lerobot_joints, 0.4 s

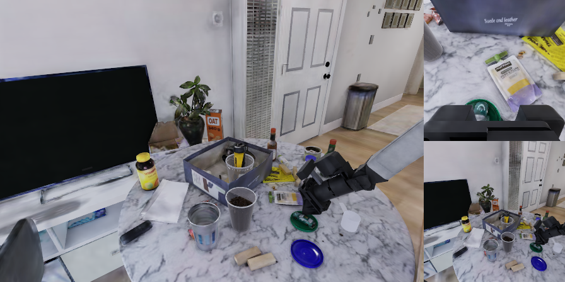R joints -1 116 54 15 -3 -4, 434 1 24, 67 5 -74, 8 -100 1, 21. Camera 255 596 572, 67 -61 -43, -70 -72 -6
{"j1.pos": -0.7, "j2.pos": 116.2, "j3.pos": 53.8, "j4.pos": 14.7, "j5.pos": -3.1, "j6.pos": -4.5, "grip.pos": 28}

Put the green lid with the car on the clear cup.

{"j1.pos": -1.4, "j2.pos": 115.7, "j3.pos": 54.0, "j4.pos": 14.8, "j5.pos": -3.1, "j6.pos": -4.4, "grip.pos": 29}
